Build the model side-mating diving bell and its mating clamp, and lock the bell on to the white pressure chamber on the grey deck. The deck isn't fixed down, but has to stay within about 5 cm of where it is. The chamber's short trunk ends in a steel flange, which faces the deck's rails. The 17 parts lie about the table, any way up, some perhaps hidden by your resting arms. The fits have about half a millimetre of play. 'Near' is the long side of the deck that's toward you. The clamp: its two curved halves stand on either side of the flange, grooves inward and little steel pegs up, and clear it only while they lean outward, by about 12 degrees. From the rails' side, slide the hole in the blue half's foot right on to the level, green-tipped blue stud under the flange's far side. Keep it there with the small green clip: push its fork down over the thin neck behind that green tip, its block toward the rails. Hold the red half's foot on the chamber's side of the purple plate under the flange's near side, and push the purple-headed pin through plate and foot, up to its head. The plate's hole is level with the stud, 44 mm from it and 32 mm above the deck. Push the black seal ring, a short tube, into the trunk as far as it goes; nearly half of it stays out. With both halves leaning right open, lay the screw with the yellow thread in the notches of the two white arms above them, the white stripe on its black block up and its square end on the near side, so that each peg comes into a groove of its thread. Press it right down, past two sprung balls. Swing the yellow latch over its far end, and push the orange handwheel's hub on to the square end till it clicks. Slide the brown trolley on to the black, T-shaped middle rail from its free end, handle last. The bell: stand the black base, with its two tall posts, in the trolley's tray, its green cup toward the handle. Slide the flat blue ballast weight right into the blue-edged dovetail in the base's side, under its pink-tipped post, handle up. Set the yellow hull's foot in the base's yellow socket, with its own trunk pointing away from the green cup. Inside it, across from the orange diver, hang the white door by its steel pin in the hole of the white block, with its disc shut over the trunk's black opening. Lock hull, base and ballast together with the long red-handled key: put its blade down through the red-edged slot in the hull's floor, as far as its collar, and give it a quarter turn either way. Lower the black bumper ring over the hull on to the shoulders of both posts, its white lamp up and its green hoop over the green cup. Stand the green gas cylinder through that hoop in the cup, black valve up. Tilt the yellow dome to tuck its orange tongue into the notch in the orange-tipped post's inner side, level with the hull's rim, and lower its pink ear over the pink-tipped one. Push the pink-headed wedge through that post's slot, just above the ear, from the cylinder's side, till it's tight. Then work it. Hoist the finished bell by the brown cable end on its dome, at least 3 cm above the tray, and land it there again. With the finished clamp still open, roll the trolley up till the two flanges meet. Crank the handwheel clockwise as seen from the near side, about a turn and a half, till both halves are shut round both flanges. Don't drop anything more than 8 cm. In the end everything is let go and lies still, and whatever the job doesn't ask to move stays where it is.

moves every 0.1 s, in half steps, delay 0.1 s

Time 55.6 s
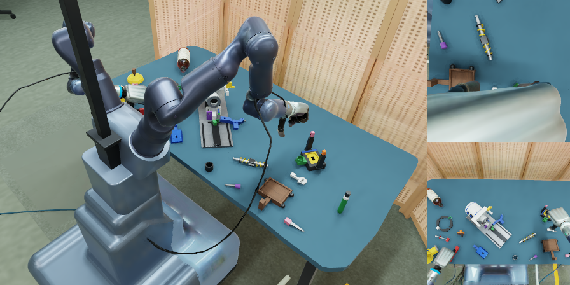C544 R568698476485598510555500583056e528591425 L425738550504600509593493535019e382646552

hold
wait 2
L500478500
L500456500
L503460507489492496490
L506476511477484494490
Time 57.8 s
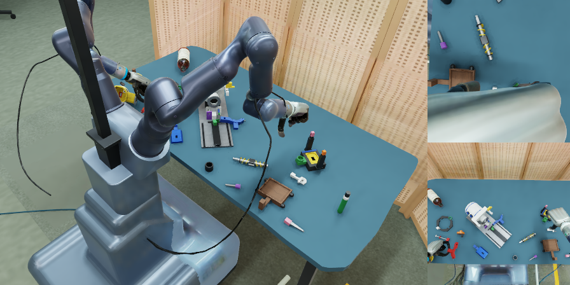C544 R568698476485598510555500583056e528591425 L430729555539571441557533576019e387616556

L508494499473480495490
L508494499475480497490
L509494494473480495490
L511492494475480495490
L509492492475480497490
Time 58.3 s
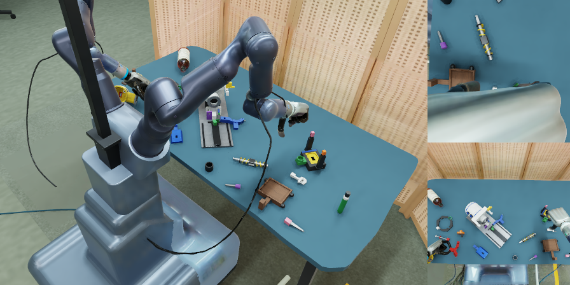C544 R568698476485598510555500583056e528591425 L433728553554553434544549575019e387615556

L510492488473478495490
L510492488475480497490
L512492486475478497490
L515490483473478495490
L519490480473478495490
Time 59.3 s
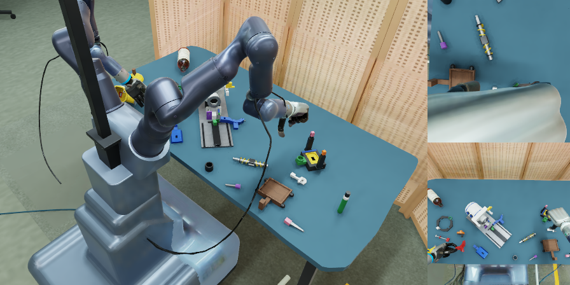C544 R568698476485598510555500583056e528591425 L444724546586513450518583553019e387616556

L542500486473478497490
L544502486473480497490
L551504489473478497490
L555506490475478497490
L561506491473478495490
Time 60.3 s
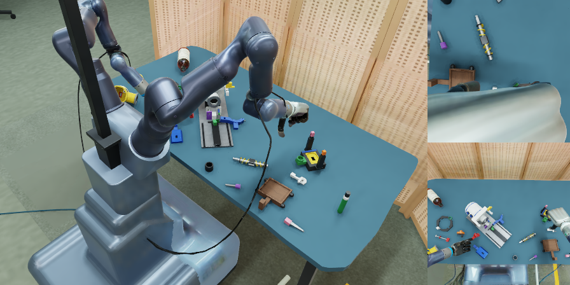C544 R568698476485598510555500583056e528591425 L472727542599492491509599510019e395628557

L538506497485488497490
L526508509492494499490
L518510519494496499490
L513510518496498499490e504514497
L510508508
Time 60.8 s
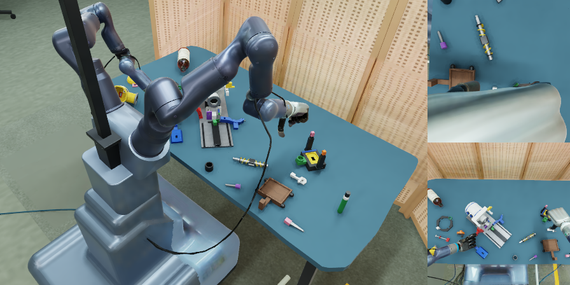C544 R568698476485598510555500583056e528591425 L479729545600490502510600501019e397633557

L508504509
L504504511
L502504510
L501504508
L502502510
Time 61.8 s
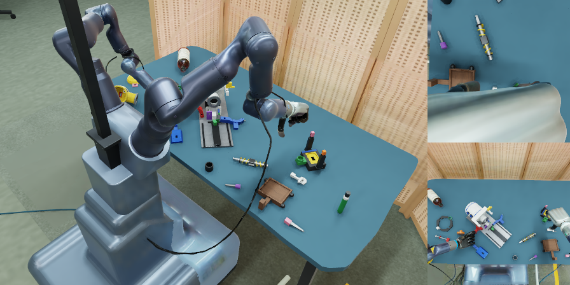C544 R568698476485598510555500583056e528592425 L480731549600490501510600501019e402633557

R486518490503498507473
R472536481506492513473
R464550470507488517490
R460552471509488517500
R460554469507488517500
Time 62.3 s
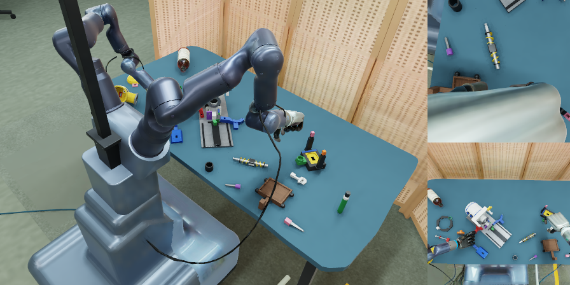C544 R562705473475596514551501586032e532597421 L480731549600490501510600501019e402633557

R460552469508488519500
R459550467509486517500
R457552463510486519500
R471534475505492513500
R473532473504492511500
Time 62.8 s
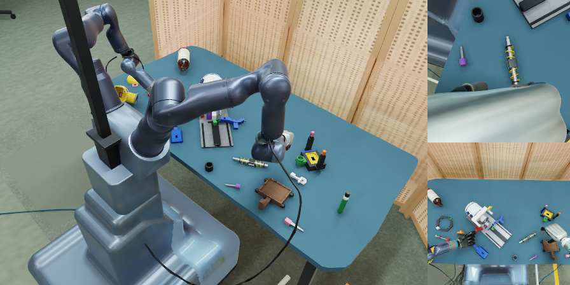C544 R552717465458589517542502591032e538611414 L480731549600490501510600501019e402633557

R466538470507488515500
R455550455506486519500
R468532471504492511500
R470530469504492511500
R465534464507490517500
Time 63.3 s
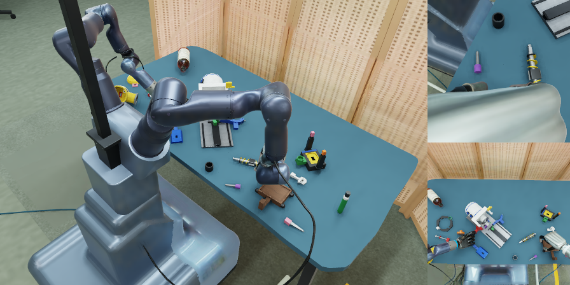C544 R545726458446582518534502594032e539622410 L480731549600490501510600501019e402633557

R459540455505488517500
R470526471504492511500
R476524482501494508500
R477526486501494508500
R477526484501496508500
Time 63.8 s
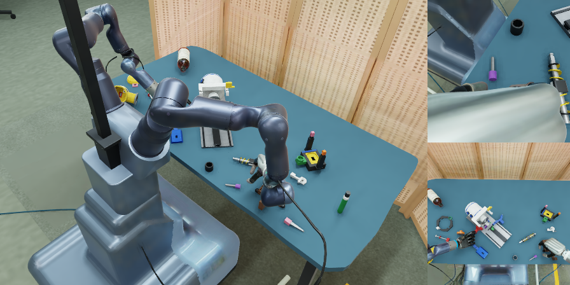C544 R537734450435574516526502597032e539634406 L480731549600490501510600501019e402633557

R481520487
R488514490501498504500
R491512496
R492514499
R492514499
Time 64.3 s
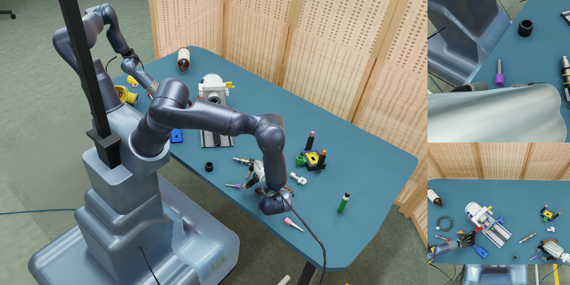C544 R534738449433572516525502597032e538640405 L480731549600490501510600501019e402633557

R494514501
R494514501
R496510501
R500506500
hold
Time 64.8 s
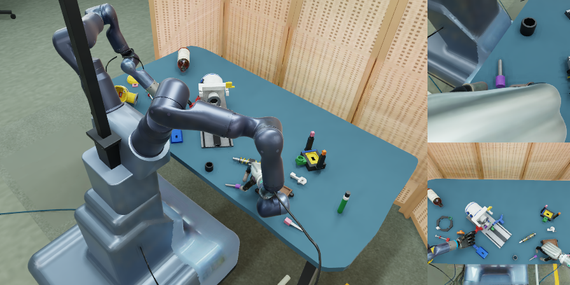C544 R532740449433572516525502597032e537642405 L480731549600490501510600501019e402633557

hold
hold
R498506500
R492510501502500498500
R490512502
R491510504
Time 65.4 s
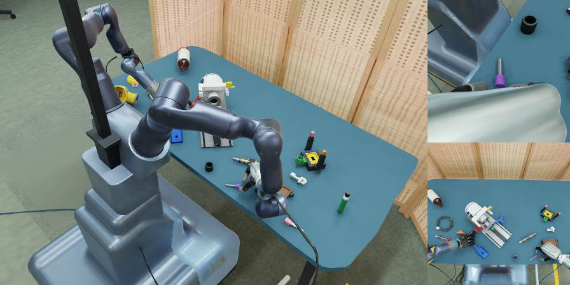C544 R532742449434573516524501597032e537644405 L480731549600490501510600501019e402633557

R493508503
R494508501
R490510502
R494508501
R494506501
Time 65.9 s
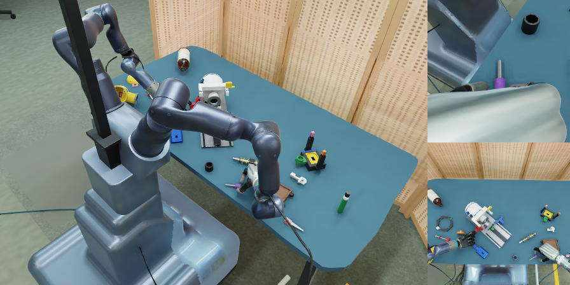C544 R530744450434573516524501597032e536646404 L480731549600490501510600501019e402633557

R494506501
R494506501
R496504501
R496504501
R496504501
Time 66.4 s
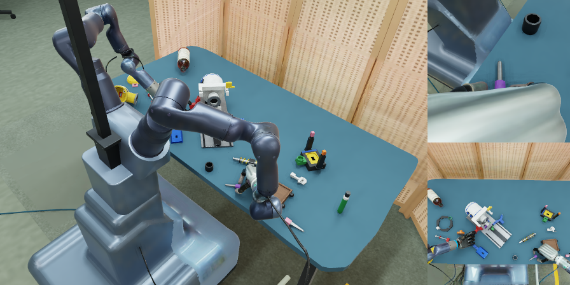C544 R528745450433573516525501597032e536647404 L480731549600490501510600501019e402633557

R496504501
R496504501
hold
hold
hold
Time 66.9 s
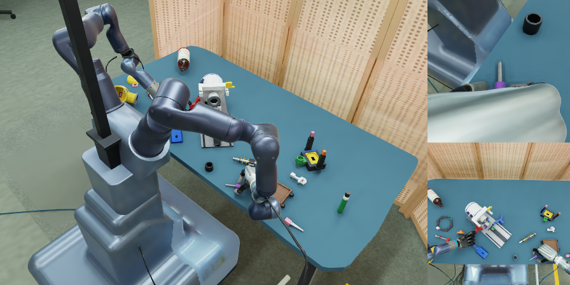C544 R528746450433573516525501597032e535647404 L480731549600490501510600501019e402633557

hold
R500500500500500498470
R500500500500500500470
R500500500500500500490
R502500500500500498490
R498500500500500500490
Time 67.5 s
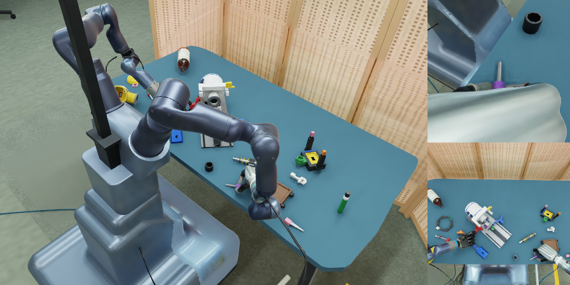C544 R527746450434573516525501597015e536646404 L480731549600490501510600501019e402633557

hold
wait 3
R500474502
R500450502
R493458530497514505490
R482478556494528511490
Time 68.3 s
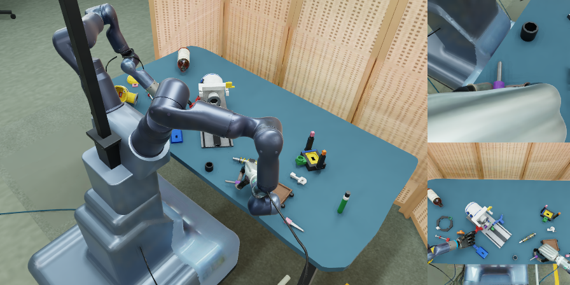C544 R527741451434573517527501596015e537642405 L480731549600490501510600501019e402633557

R484488548496522511490
R490494547496522509490
R484496558494528509490
R482496548496522509490
R484496548496522511490
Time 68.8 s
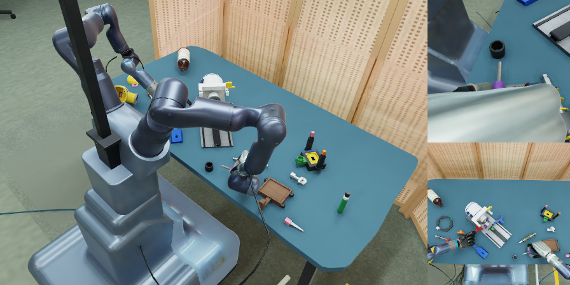C544 R523738465433568529546508588015e539637409 L480731549600490501510600501019e402633557

R478498559494528513490
R477496551496522511490
R481498548496524511490
R479498561494530513490
R479496551496522511490
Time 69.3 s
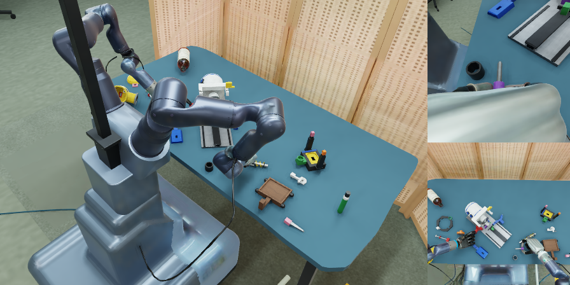C544 R519738477435564540564517575015e539638416 L480731549600490501510600501019e402633557

R481496548496522511490
R479498561494528513490
R477496551496520511490
R478496547496522509490
R476498559494530511490e480522559
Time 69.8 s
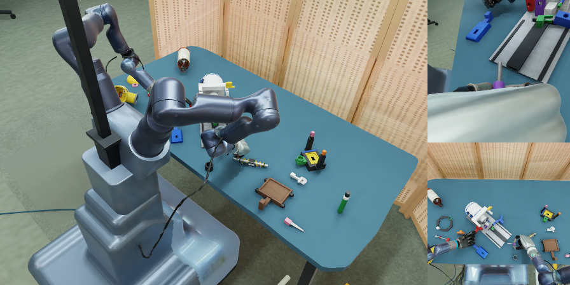C544 R514737490439561551576526560015e537642428 L480731549600490501510600501019e402633557

R475496549496522511490
R478498547496522511490
R480498559494528511490
R477496549496520509490
R478498547496522509490
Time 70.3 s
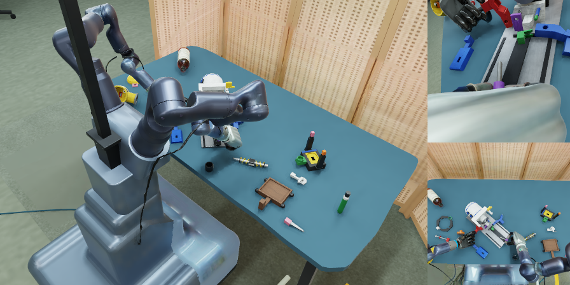C544 R509736505447557562585537539015e531646443 L480731549600490501510600501019e402633557

R478498559494528511490
R475496549496520511490
R476498545494520509490
R479500553494526509490
R475496549496520511490
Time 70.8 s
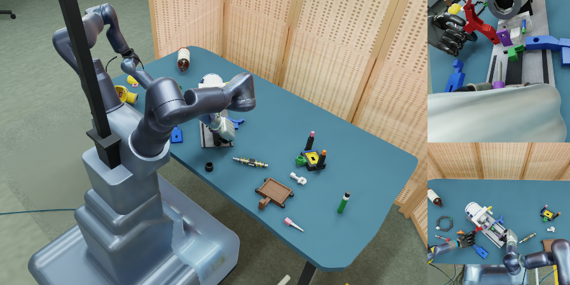C544 R505735519457557571588545517015e523647454 L480731549600490501510600501019e402633557

R478504537495512507490
R486506535499510504490
R483506532499508504490
R488506525499506504490
R489502516
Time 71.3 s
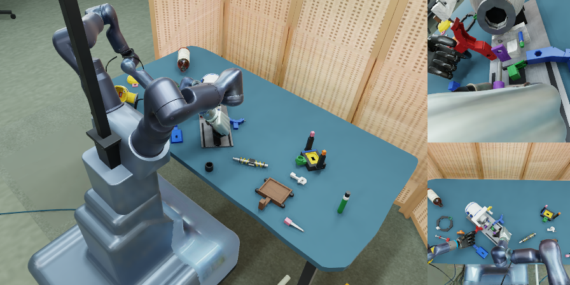C544 R502736527462557573587549508015e516649461 L480731549600490501510600501019e402633557

R492504512
R494506513
R494508513
R492506514
R492506514
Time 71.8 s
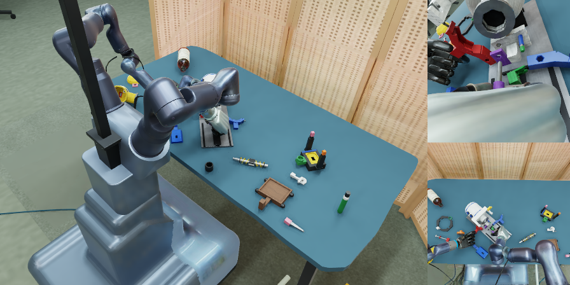C544 R502738530462556573587549507015e514649463 L480731549600490501510600501019e402633557

R494504511
R495504505
R496502503
R496500501
R496500501
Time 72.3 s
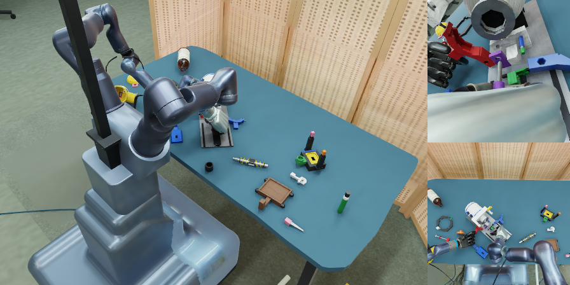C544 R501738532462556573587550507015e514649463 L480731549600490501510600501019e402633557

R496500501
R496500501
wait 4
R496480489
R494460479
R534452475
R569454475
R584470482
R578486492
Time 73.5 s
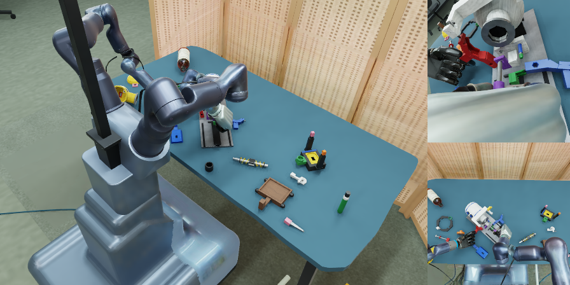C544 R507729527461556573586550508015e520644459 L480731549600490501510600501019e402633557

R568492495
R548496495
R538498495
R536498495
R542496496
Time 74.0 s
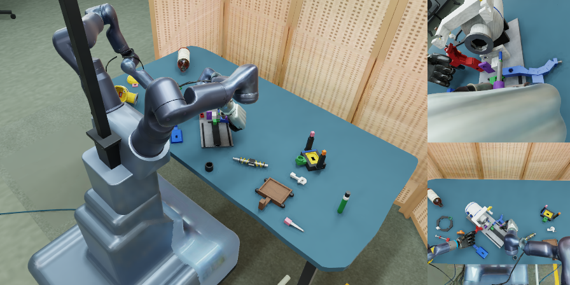C544 R519727526461556573586550508015e527640453 L480731549600490501510600501019e402633557

R532498496
R524498498
R522500496
R520500496
R522498496
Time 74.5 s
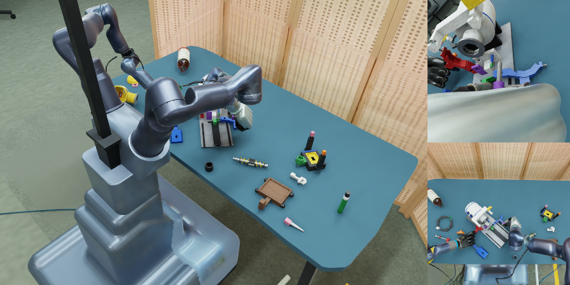C544 R525727526461556573586550508015e529639450 L480731549600490501510600501019e402633557

R522498496
R522498496
R516500497
R510500498
R506500499
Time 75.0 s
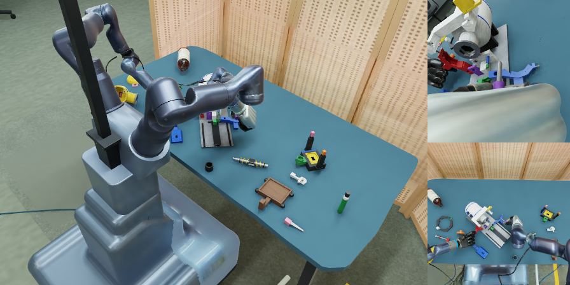C544 R528726525461556573586550508015e530638449 L480731549600490501510600501019e402633557

R506500499
R506500499
R504500497
R504500497
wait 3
R499480496
R501458494498502498490
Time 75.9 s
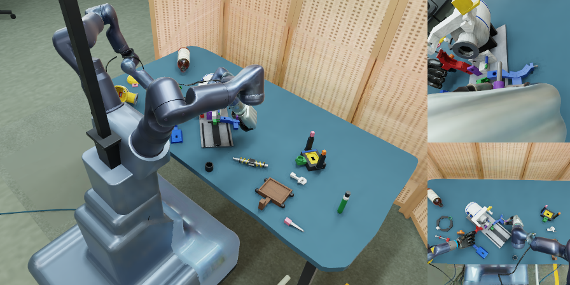C544 R529726525461556573586550507015e530638449 L480731549600490501510600501019e402633557

R506464468497512493490
R504482442494520487490
R505496440492516487490
R508498444491516485490
R506502436491518485490
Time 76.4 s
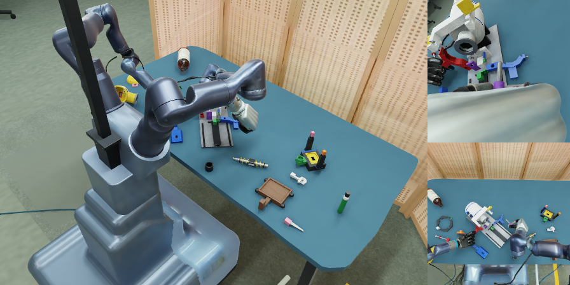C544 R530720514476562575590543494015e530635449 L480731549600490501510600501019e402633557

R502506436492516487490
R502510436492518487490
R502514435491518485490
R500516437491516485490
R502518436491516485490
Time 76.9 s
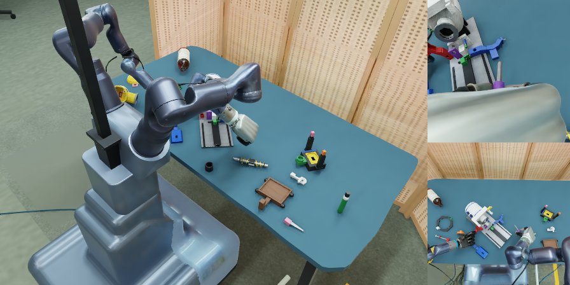C544 R532723496499569573592530473015e527640452 L480731549600490501510600501019e402633557

R502520435492518487490
R502522436490518488490
R502526435490518488490
R504530434492520487490
R504532432492518487490
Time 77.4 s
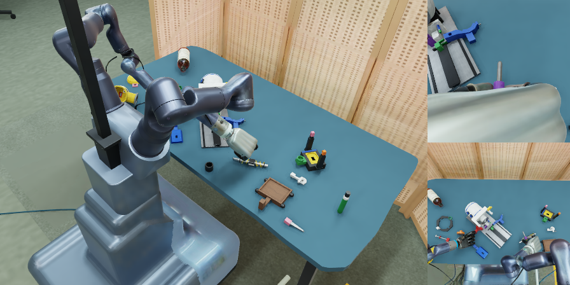C544 R534728480520572566588517456015e522649454 L480731549600490501510600501019e402633557

R504534434492518487490e472526515
R503536438492518487490e471520520
R501534449490514490490
R498522468493508495490
R499520474497508496490
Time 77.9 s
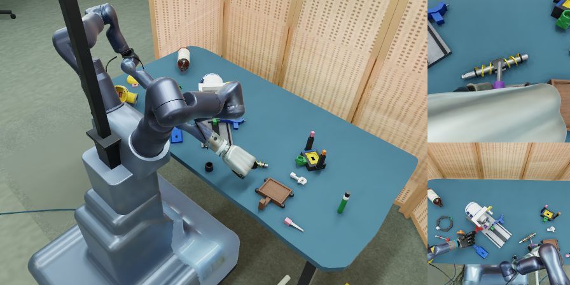C544 R535736466535574558582505443015e517656456 L480731549600490501510600501019e402633557

R501520473497508494490e481504516
R499522474497506494490e478500522
R499518482497504496490
R498512488
R499512496
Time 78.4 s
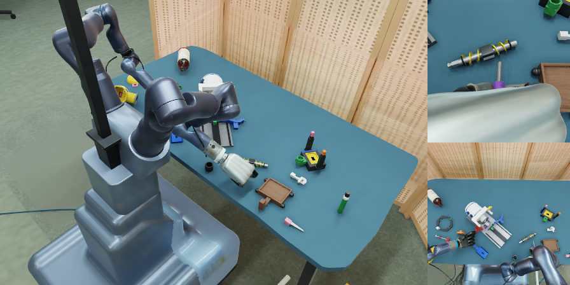C544 R535740461541573555579501439015e513658458 L480731549600490501510600501019e402633557

R500514498e486498515
R498516500e483498517
R498514502
R498516500
R498510500
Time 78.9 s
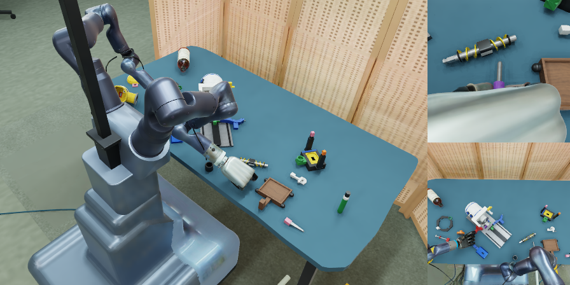C544 R535744460541573555579501439015e512658459 L480731549600490501510600501019e402633557

R498504500
hold
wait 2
R498504500
R498504500500502498490
R500506500
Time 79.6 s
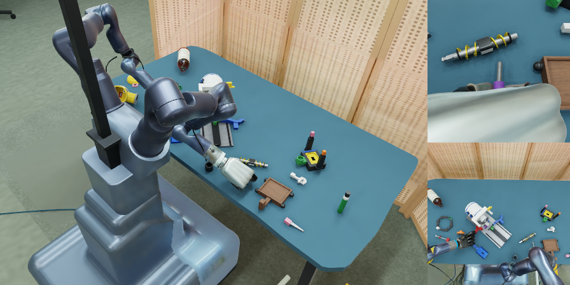C544 R535745460542573554579501438015e511660459 L480731549600490501510600501019e402633557

R500504500
R498504500
R498504500
R500506502e492496510
R500506502e492496510
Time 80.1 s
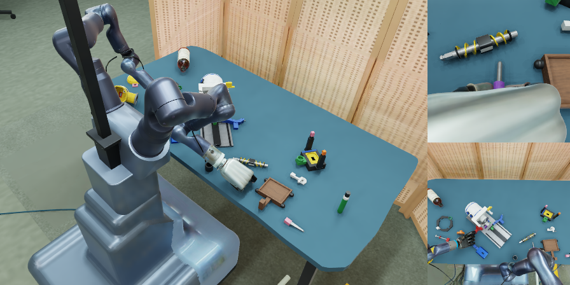C544 R535746460542573554578500438015e510660459 L480731549600490501510600501019e402633557

R498504502
R498506500
R500500500
R500500500
hold
